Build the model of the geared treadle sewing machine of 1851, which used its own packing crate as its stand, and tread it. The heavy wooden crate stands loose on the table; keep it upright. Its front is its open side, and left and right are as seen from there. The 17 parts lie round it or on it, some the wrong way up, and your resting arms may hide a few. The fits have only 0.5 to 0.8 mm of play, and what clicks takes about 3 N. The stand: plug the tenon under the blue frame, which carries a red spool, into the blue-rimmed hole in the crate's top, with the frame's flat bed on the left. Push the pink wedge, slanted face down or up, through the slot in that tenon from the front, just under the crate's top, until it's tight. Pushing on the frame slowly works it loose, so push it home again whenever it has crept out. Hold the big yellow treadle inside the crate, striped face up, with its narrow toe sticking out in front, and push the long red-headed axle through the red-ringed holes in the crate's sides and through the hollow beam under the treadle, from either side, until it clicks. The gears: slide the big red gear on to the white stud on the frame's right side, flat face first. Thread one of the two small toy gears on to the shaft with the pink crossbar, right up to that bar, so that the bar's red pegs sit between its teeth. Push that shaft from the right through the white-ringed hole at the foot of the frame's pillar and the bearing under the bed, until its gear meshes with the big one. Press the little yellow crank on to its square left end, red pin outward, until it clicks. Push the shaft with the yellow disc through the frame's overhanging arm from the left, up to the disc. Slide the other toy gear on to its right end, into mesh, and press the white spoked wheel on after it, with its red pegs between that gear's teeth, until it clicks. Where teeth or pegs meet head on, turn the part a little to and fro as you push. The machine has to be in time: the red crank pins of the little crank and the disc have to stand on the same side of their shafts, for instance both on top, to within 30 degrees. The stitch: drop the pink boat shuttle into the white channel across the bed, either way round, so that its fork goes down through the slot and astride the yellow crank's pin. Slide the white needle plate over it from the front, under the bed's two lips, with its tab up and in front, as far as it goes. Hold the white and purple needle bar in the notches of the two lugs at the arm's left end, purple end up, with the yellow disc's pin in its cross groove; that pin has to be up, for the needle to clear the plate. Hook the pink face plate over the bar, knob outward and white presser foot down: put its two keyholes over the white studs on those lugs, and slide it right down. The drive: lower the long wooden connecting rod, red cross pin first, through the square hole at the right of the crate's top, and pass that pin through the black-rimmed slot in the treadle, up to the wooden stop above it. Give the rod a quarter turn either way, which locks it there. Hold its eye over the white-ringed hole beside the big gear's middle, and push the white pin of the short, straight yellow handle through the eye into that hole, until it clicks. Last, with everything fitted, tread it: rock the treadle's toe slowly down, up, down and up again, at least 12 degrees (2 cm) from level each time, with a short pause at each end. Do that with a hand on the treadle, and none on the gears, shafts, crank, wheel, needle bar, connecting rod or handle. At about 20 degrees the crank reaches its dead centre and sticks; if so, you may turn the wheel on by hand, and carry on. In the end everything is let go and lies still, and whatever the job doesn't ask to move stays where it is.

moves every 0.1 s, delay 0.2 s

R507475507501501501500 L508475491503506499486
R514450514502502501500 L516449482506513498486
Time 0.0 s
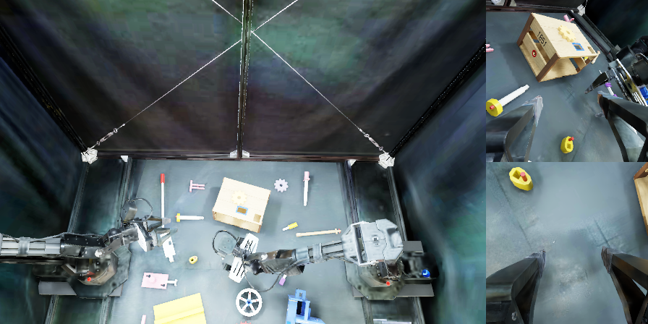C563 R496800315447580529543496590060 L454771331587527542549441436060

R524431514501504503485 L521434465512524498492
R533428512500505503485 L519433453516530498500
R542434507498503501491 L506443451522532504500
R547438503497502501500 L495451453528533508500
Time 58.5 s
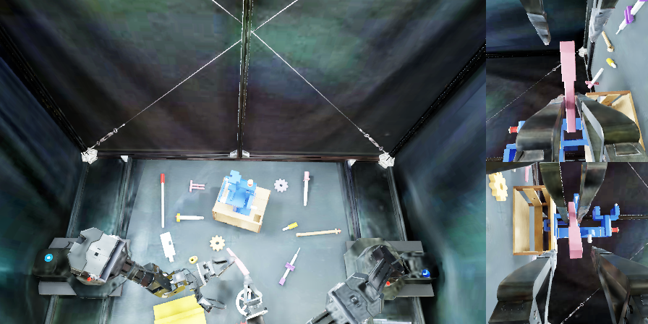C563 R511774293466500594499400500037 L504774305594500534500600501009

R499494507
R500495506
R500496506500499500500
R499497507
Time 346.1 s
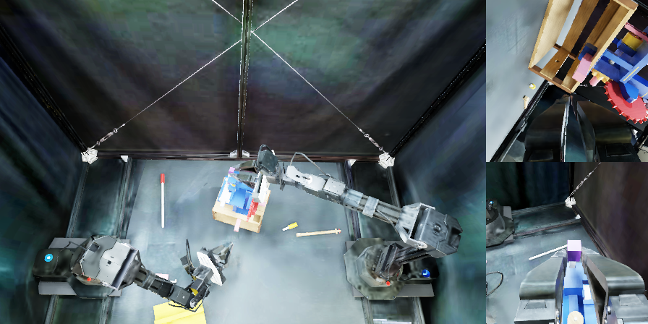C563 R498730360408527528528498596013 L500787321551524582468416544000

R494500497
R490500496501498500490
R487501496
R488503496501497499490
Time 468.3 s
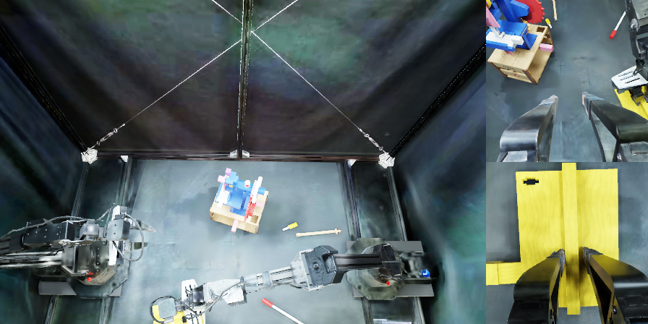C563 R461806267456587480472508596019 L446744313584554509504510401026

R505466498
R500472496500499503500
R499481493
R498482492
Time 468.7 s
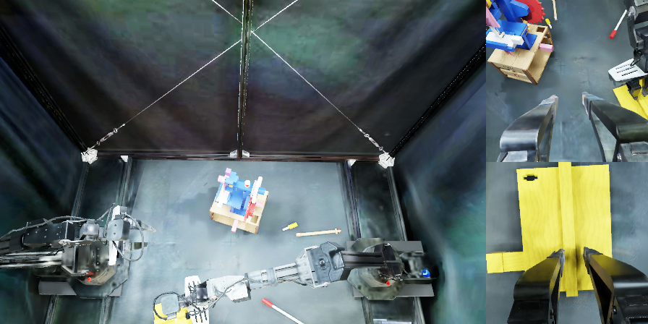C563 R464802270456588481473507596019 L446744313584554509504510401026

R497481491499499503500
R497481491499499503500
R497483492499499503500
R497487493499499503500
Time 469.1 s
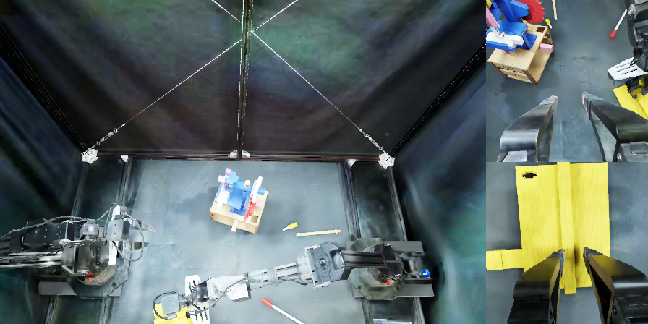C563 R464801270457588482473507596019 L446744313584554509504510401026

R499493494
R499497496
R500499498
R500500500
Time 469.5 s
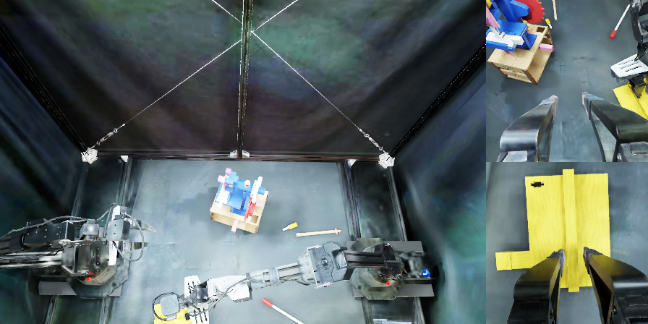C563 R463798269455587481472507596019 L446744313584554509504510401026

hold
hold
hold
hold
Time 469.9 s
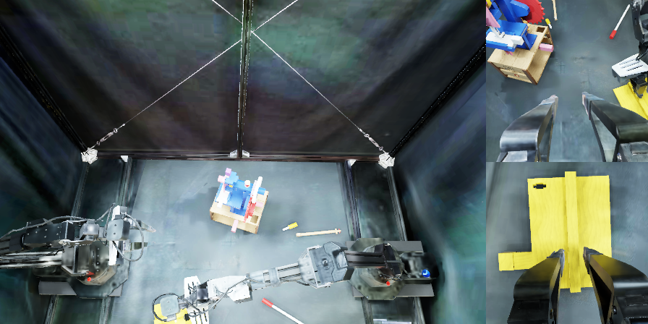C563 R463797268454587480472507596019 L446744313584554509504510401026

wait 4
R495508498500500500520
R490515496499500500520
R490520491499498499511
R495527488500498498500
R498524488500498497500
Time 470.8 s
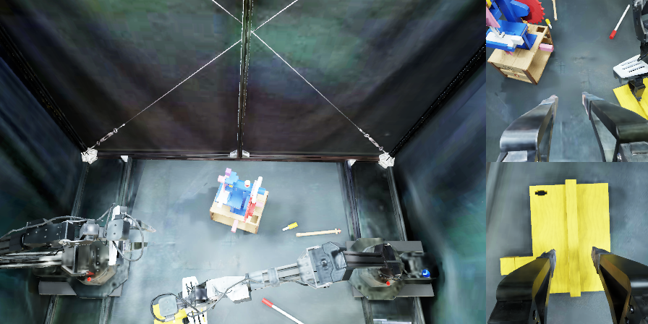C563 R461797267453586479472507596038 L446744313584554509504510401026

R498522489
R497522491500500498500
R498521496
R498518500
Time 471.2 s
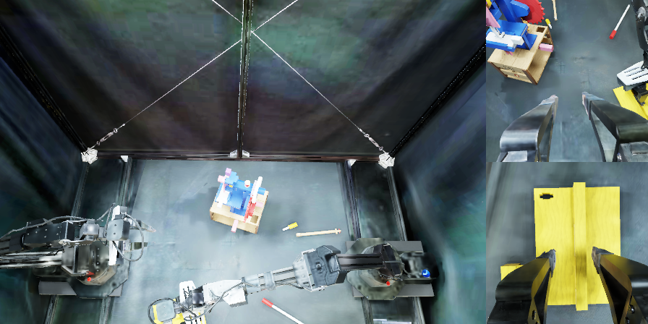C563 R460800265453586478470508595038 L446744313584554509504510401026

R498517503
R498517505
R498518507501501498500
R499517506
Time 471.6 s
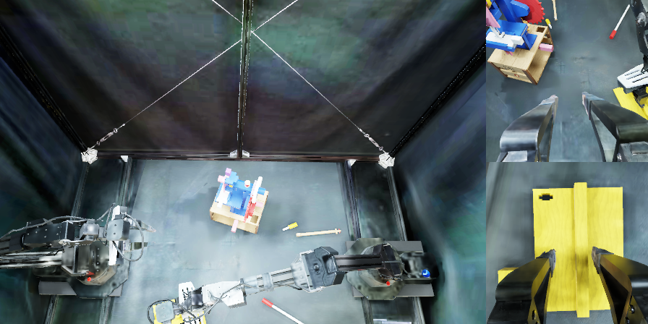C563 R459802264453586478470508595038 L446744313584554509504510401026

R499515506
R499514504
R500514503
R500514503
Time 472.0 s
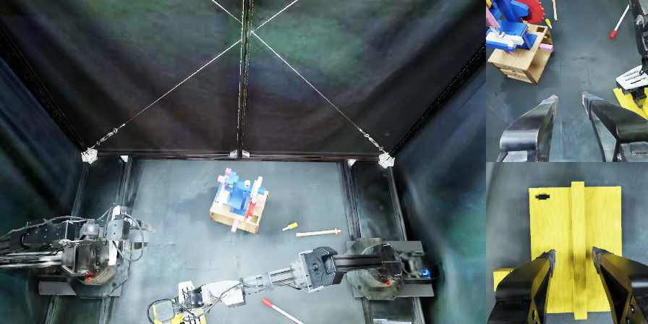C563 R459803265453586479470507595038 L446744313584554509504510401026

R500514503
R500511503
R500506502
hold
hold
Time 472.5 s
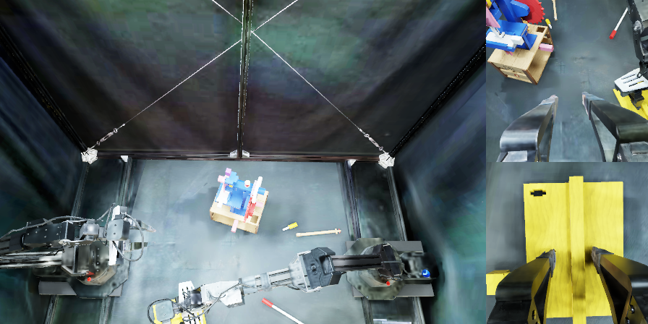C563 R458806266454587479470507595038 L446744313584554509504510401026

hold
R501501500500500499468
R500500499500500500468
R500500499500500500480
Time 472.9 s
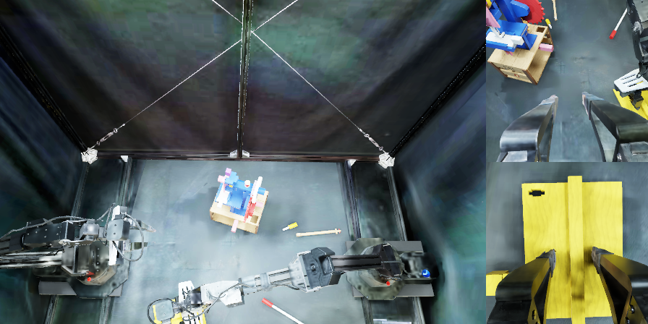C563 R458806266455587479470507595032 L446744313584554509504510401026

R500500499500500500493
R500500499500500500493
R500500499500500500493
R499488509500503501490 L501498500
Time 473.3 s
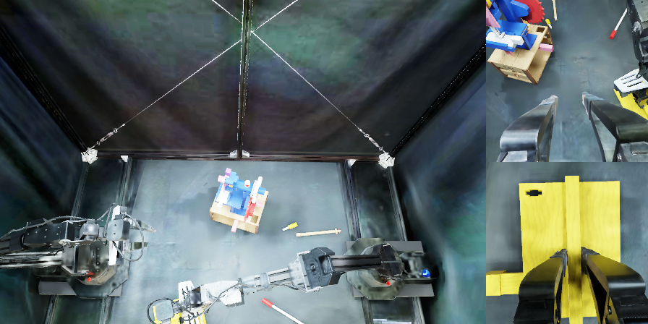C563 R458806266455587480471507595014 L446744313584554509504510401026

R498476519500505503490 L502496501500500501500
R501463535499511509490 L502496501
R504450549497516515490
R510445553496518520490 L499522495498499517518
R518449552497517521490 L499543489497498532518
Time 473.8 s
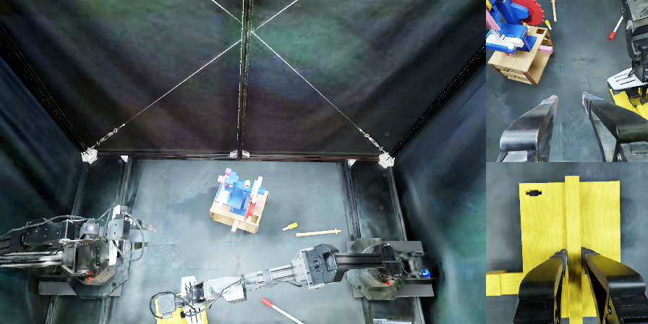C563 R459803272450585483478507597014 L446743313584554509504510401026

R528459548497516522490 L498552488504495541510
R534465545496515522490 L496550494512491542500
R540472545495514525490 L501537500524486534500
R543477546494513527490 L506525504532483527500
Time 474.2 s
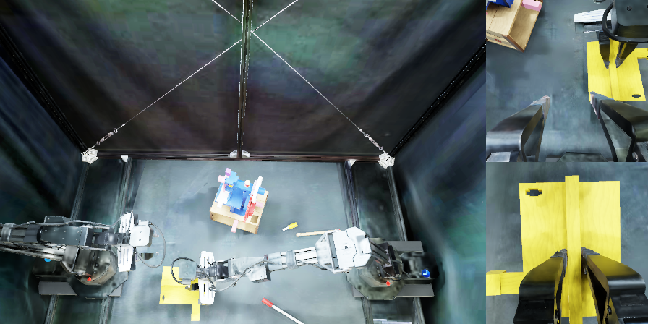C563 R465790290429570492499510600014 L446757309558581511506509401044

R549480544492513531490 L517513498539484516500
R555483541490512533490 L526507494543485507500
R559481531489508533490 L536507485541488499500
R562480523488505533490 L543509480538490494500
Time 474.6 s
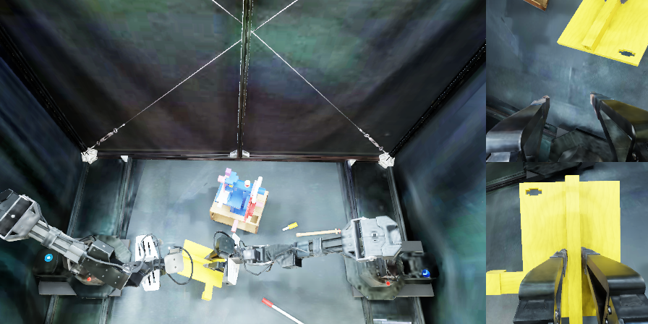C563 R480784306410543501511522597014 L450767308524583551518548414044

R555484514489502527490 L549504471535492485500
R548491508490501520490 L552497462532493478500
R530500502495500510490 L554492456528500471500
R516507499498499502490 L554490454525505468500
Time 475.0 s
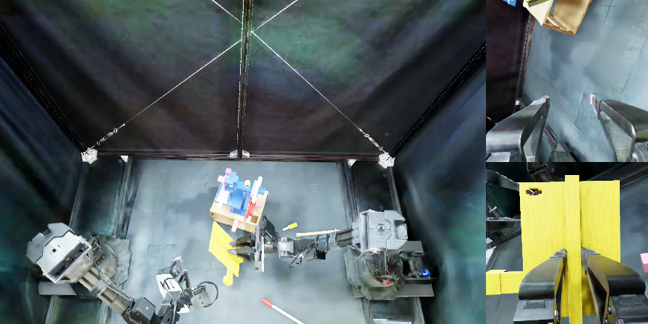C563 R498777315400507504506541591014 L466773299521550584533578446044

R508510498 L560492464520516472500
R506511499 L565494474518524477500
R505507496500499498490 L554494486514526487500
R505503492500499499490 L541493492511524495500
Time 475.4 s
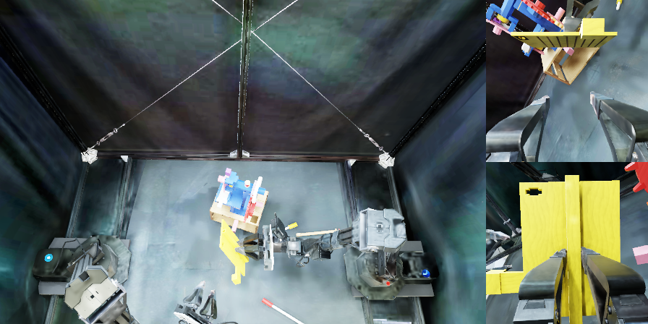C563 R502775315400500503503544590014 L487775284542514590553577463044

R503502493 L521490500507514498500
R503502495 L507489505503505498500
R503502496 L500489506
R503502497 L498488507
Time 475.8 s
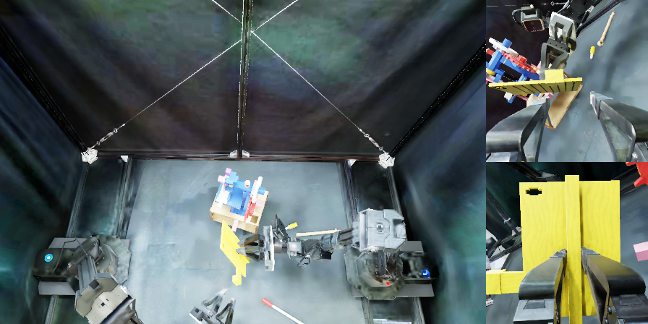C563 R503776314400501503503545589014 L500776279563503577547578459044

R503502497 L498488507
R502502497 L498488507
R502502497 L498489506
R501501498 L498490504
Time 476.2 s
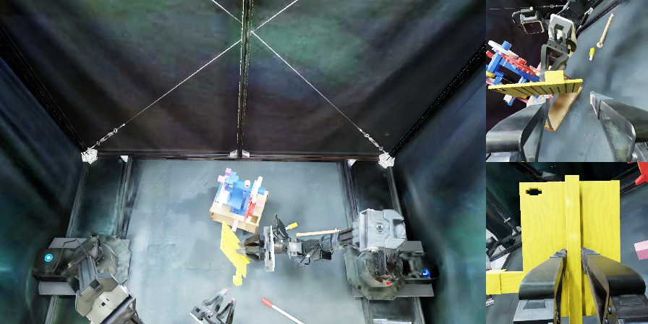C563 R503776314400501502503545589014 L500776280564502577546579459044

L499493501
L499496500
hold
hold
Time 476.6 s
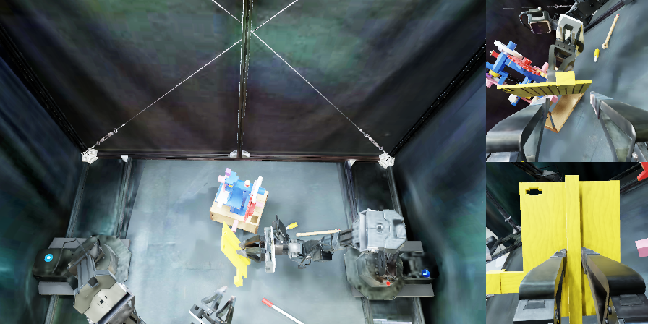C563 R503776313400501502502545589014 L500774281563501577548578460044

hold
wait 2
L505497506500501499500
L509494513499501498500
L510495515
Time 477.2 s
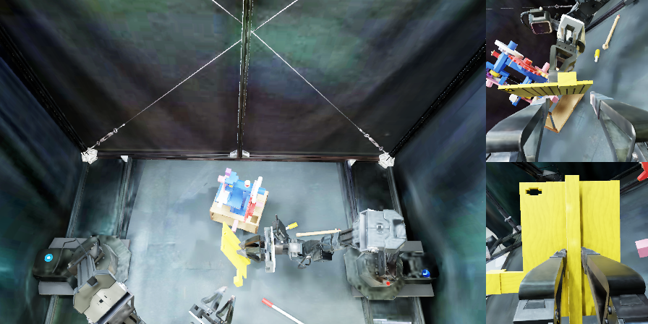C563 R503776313400501502502544590014 L500773281563501577548578460044

L509498514
L508500511
L507500508
L506502507
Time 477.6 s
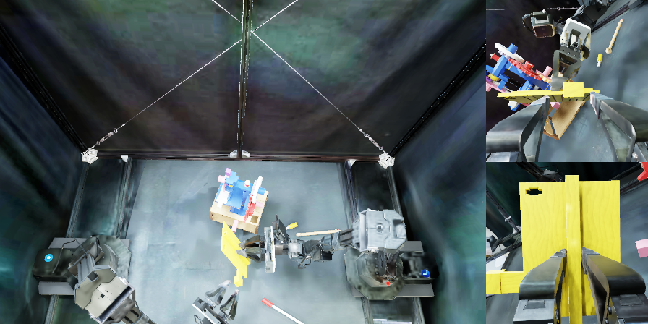C563 R503776313400501502502544590014 L503772285564500577549577459044

L506504507
L506505507
L506506507501500501500
L504507505
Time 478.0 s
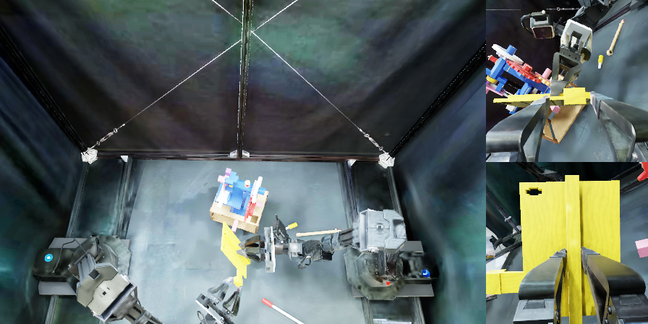C563 R503776313400501502502544590014 L505772287564500577550576458044

L502507503
L501507500
L501508500
L501508500
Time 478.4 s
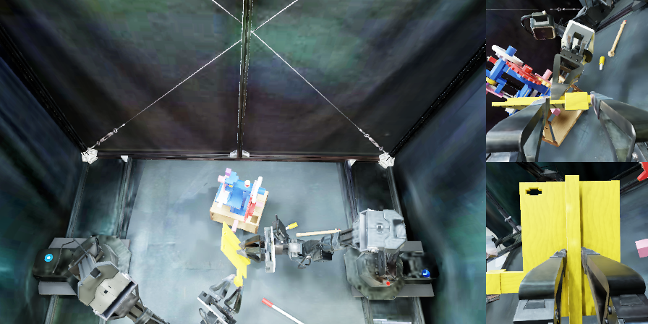C563 R503776313400501502502544590014 L506771289564500577550576459044

L501508500
L501505501
L501503501
hold
hold
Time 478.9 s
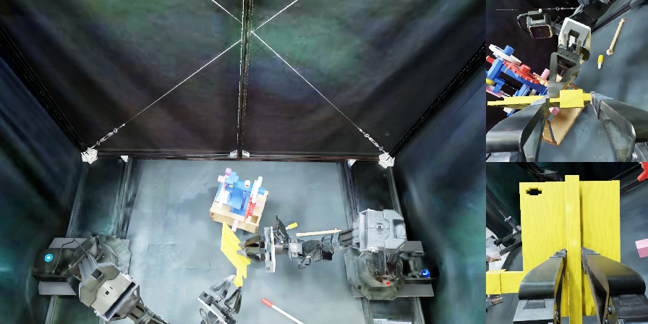C563 R503776313400501502502544590014 L506773289564500577549577459044

hold
hold
L500499500500500500469
L500499500500500500469
L500499500500500500482
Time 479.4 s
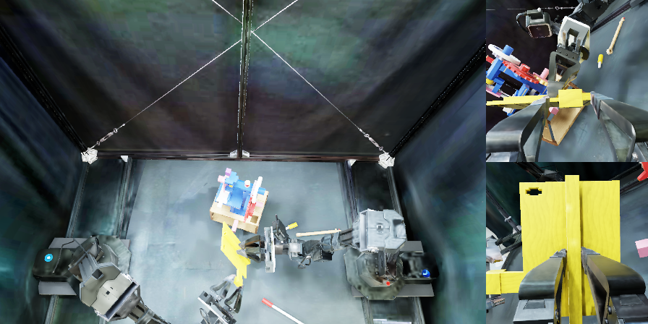C563 R503776313400501502502544590014 L506773289564500577549577459038

L500499500500500500491
L500500500500500500490
L500500500500500500490
R500497501501500500515
R500495502502501500515
R509495501502501501511
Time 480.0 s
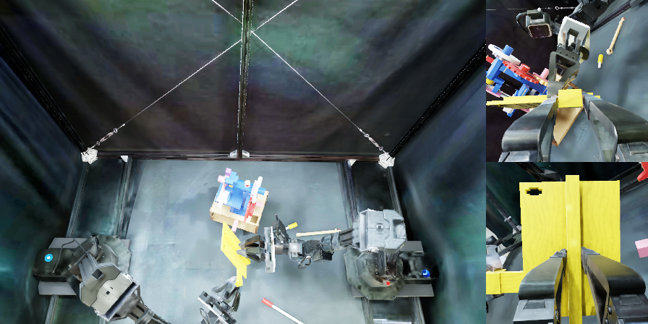C563 R503776313400501502502544590015 L506773289564500577549577459024

R516494499
R519496498501499501500
R517499499
R515502501
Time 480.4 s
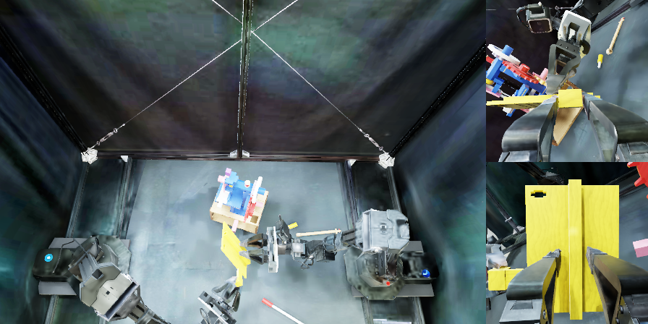C563 R506775313400500502502543590027 L506773289564500577549577459024

R512502502499501499500
R511502502
R510502501
R510503501
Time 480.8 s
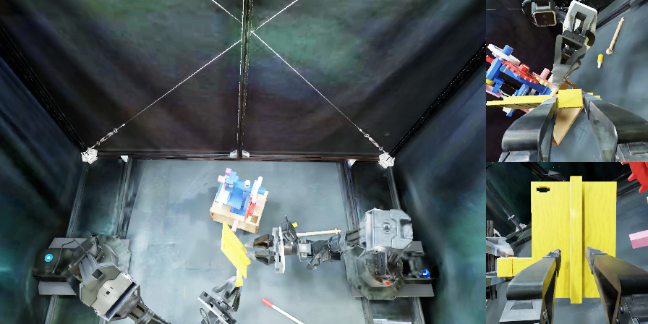C563 R511775313400500501501543590027 L506773289564500577549577459024

R511503502
R508503501
R505502502
R503502502
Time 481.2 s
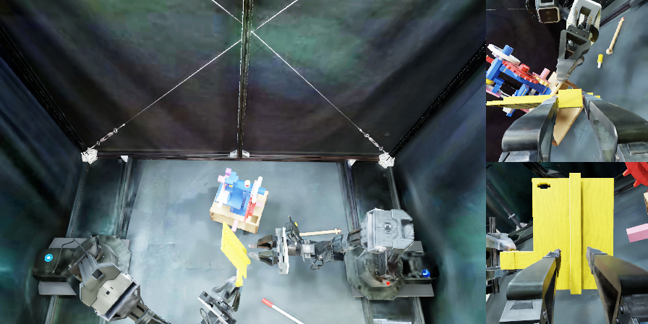C563 R513775312400500501501543590027 L506773289564500577549577459024

R502502502
R502502502
R502501502
hold
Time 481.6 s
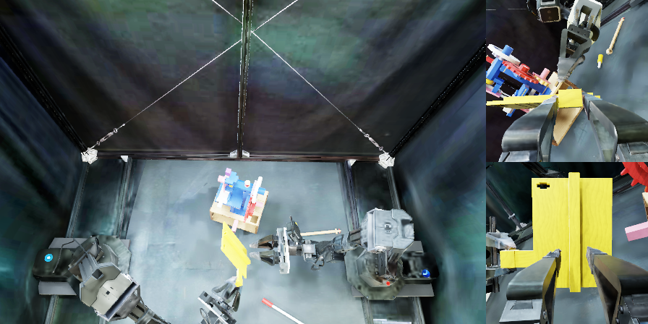C563 R514776313400500502502544590027 L506773289564500577549577459024

hold
hold
hold
hold
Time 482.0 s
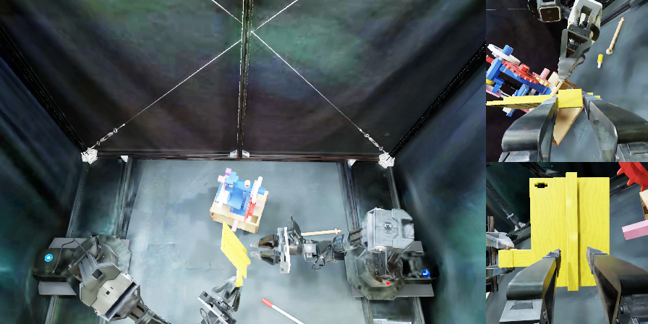C563 R514776313400500502502544590027 L506773289564500577549577459024

R509487500506506503500 L484499494506499513490
R518474500513513506500 L469499489511497525490
R522462501518521507500 L466496491513497535490
R523459504520526507500 L471495496512497539490
R527463508517531503500 L477497510510497542490
R531468510513534499500 L480498517508497543490
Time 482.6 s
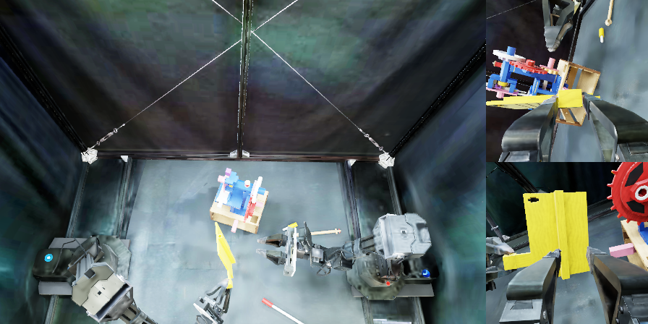C563 R520766315402491520517527595027 L498774288559510580521594473024

R539485505507532491500 L482502515506499543490
R544498502502529485500 L482506511505502543490
R540508498498522483500 L483511505503506543490
R534513495496516484500 L483515501502509542490
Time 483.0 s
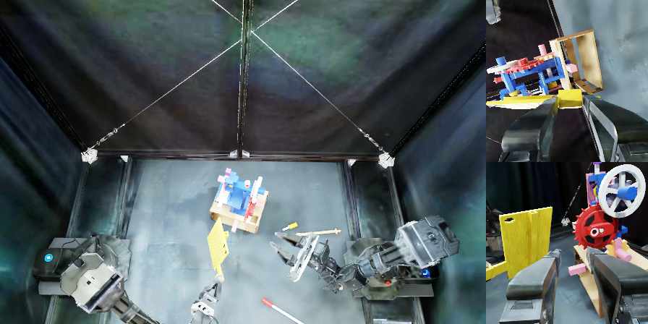C563 R533756318416489554553507584027 L491775292546530583466593486024

R518510495496509490500 L483521499500511542490
R506504496497504497500 L483525498499512542490
R499501496 L483530497498515541490
R497500496 L482533497496517540490
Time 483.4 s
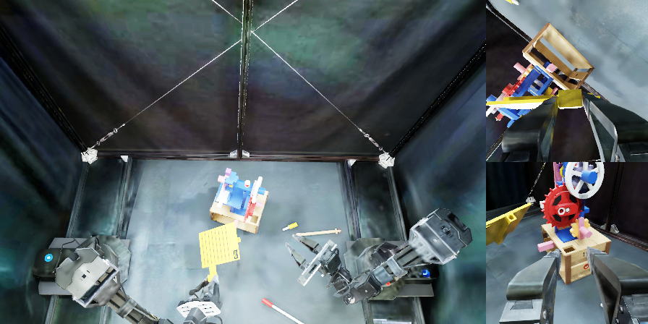C563 R544759318427504568568499573027 L485781292534549580421561496024

R496500495 L486533508495518538490
R495500495 L490532518494518537490
R497501498501499499500 L501522529495512523490
R501503503502500498500 L510512534496506511490
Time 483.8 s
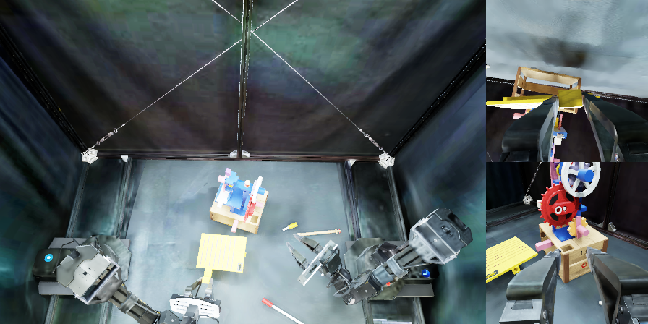C563 R544759318428504569569499572027 L480792293521566572402514516024

R501503503 L508504523498502503490
R501503503 L504500510
R501504503
R502504503 L499499498
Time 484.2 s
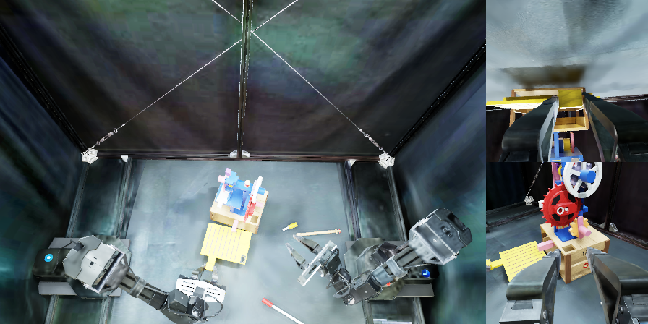C563 R544759317428504569569499573027 L482797304515571569402500522024

R502504502 L499499498
R501503502 L500499498
R501503502 L500499497
R501502502 L500499498
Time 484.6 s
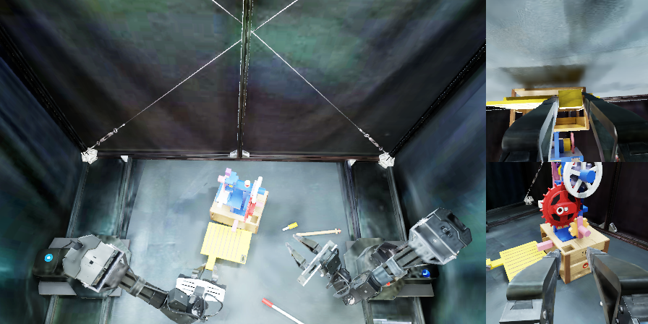C563 R544760318428504569569499572027 L482797304515571568402500522024

hold
hold
hold
hold
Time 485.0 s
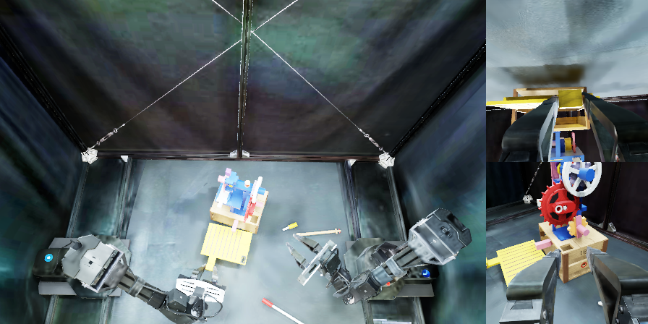C563 R544760318428504569569498572027 L482797303516571568403500523024

L500500503
L501500505
L503500506
L503500508
L502500507
L501500506
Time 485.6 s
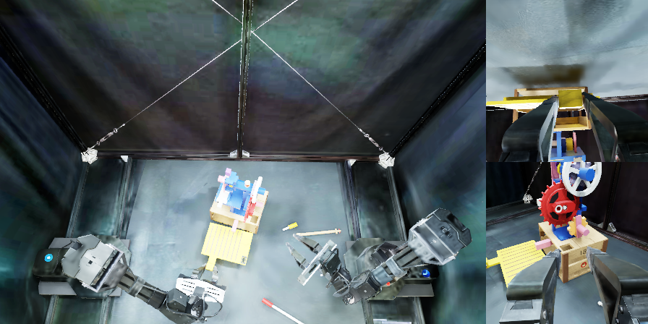C563 R544760318428504569569497572027 L482797304517571568403500524024

L501500504
L501500504
L501500503
L501500503
L500500503
hold
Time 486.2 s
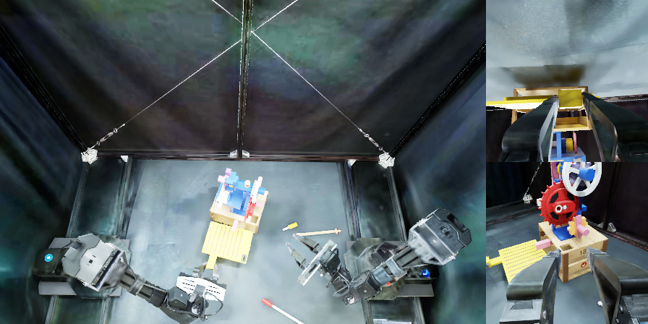C563 R544760318428504569569497572027 L482797305516571568403500524024

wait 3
L501500502
L501500504
L502500504
L501500504
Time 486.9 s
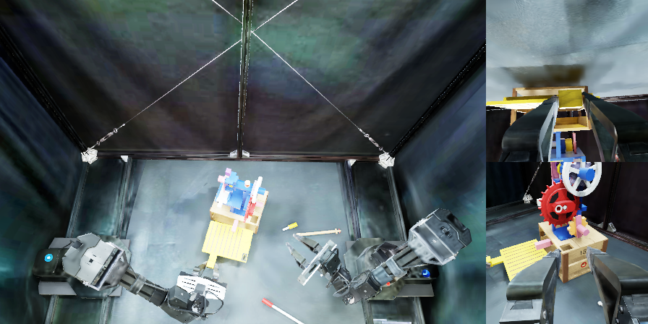C563 R544760318428504569569497572027 L483797306516571568403500523024

L501500504
L501500504
L502500504
L502500504
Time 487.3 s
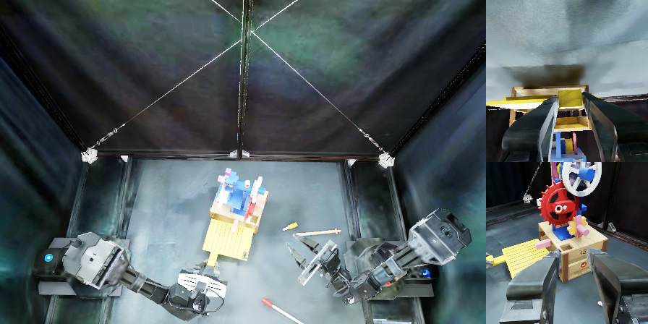C563 R544760318428504569569497572027 L483797307516571568403500523024

L504499502
L506498500
L508498498500501499490
L509497498
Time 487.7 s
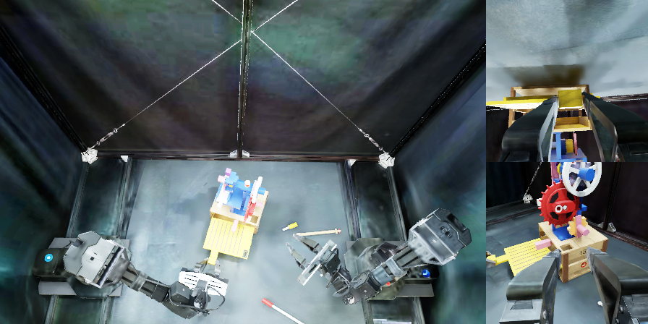C563 R544760318428504569569497572027 L484797308516571568403499523024

L506500500
L502502502
L500503503500501501490
L500503503
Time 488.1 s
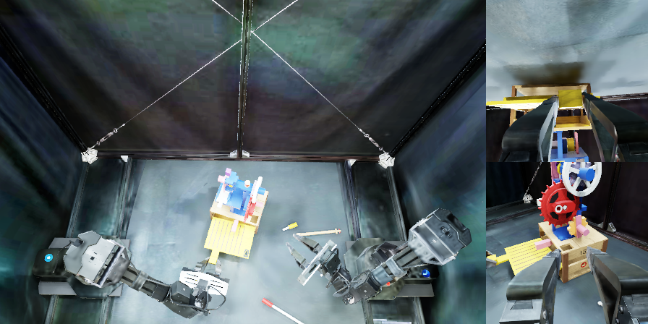C563 R544760318428504569569497572027 L484796309516571568403500523024

L500502503
L500501504
L500501504
L501500506500502500490
